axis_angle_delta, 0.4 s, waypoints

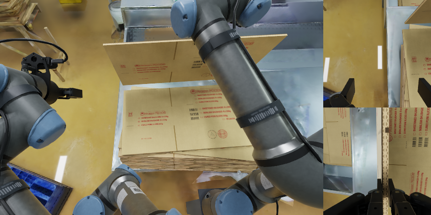R 572 -161 580, 23 1 -97, -97 -4 -23, 9. L 373 326 518, 47 1 -88, 1 -100 0, 87. Camera 10 2 1047, 49 -2 -87, -4 -100 0

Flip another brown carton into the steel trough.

right position: 0.4 0.1 0.9; rotation: 0.03 -1.00 0.00 18.0; gripper: 0.0
left gripper: 8.7
